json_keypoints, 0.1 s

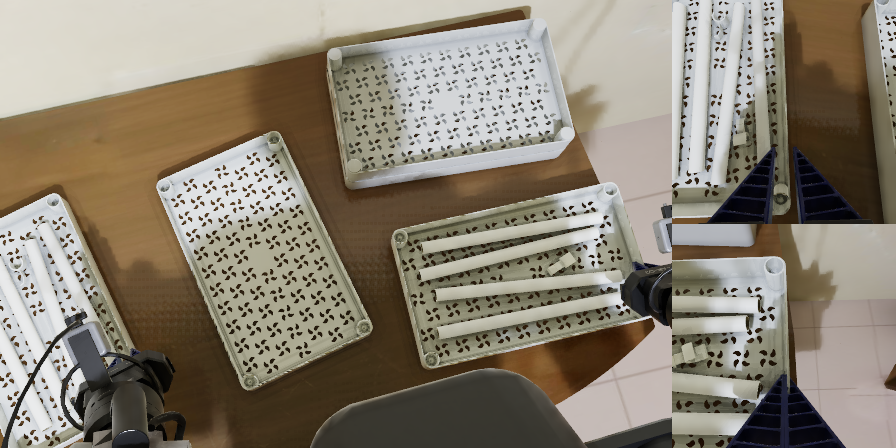R 227 -443 47, 54 -3 -84, -5 -100 1, 2. L 298 274 63, 58 12 -81, 20 -98 0, 20. Camera 146 22 1095, 24 -7 -97, -27 -96 0
{"right": {"points": [161.5, -439.0, 147.7, 227.4, -432.1, 47.1, 226.2, -454.1, 47.2]}, "left": {"points": [228.9, 259.2, 159.6, 302.1, 254.4, 62.6, 294.0, 293.3, 62.7]}}

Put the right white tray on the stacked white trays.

{"right": {"points": [166.6, -443.4, 174.9, 224.4, -435.1, 69.6, 223.0, -455.1, 69.1]}, "left": {"points": [229.0, 259.2, 159.7, 302.2, 254.8, 62.7, 294.2, 292.9, 62.8]}}
